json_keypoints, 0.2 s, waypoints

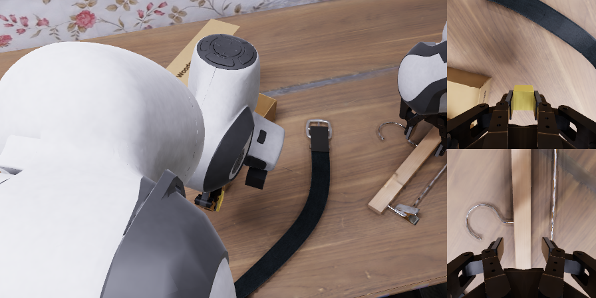R 543 -399 60, -1 0 -100, -83 -56 1, 51. L 493 15 109, 6 5 -100, -86 51 -3, 24. Camera 20 115 871, 58 -14 -80, -24 -97 0
{"right": {"points": [543.9, -399.2, 179.9, 572.7, -379.3, 59.7, 513.6, -419.4, 60.1]}, "left": {"points": [485.5, 8.7, 228.2, 473.6, 25.9, 108.0, 511.5, 3.3, 109.1]}}

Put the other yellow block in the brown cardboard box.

{"right": {"points": [543.9, -399.1, 179.8, 572.6, -379.3, 59.6, 513.5, -419.3, 60.1]}, "left": {"points": [495.9, -47.5, 234.0, 497.2, -30.0, 114.9, 513.6, -41.5, 115.1]}}
